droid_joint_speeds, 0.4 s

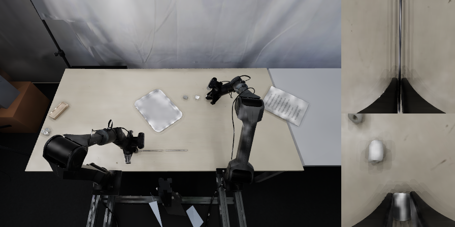R joints -8 140 -98 45 53 -101, 498 -242 18, 23 52 -82, 92 -40 0, 18. L joints -25 84 -20 -33 27 92, 147 172 21, 1 -25 -97, -100 -3 -1, 2. Camera -162 -14 930, 51 1 -86, 1 -100 0

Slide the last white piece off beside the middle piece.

[0.00, 0.00, 0.00, 0.00, 0.00, 0.00, 0.85, 0.00, 0.00, 0.00, 0.01, 0.00, 0.00, 1.00]
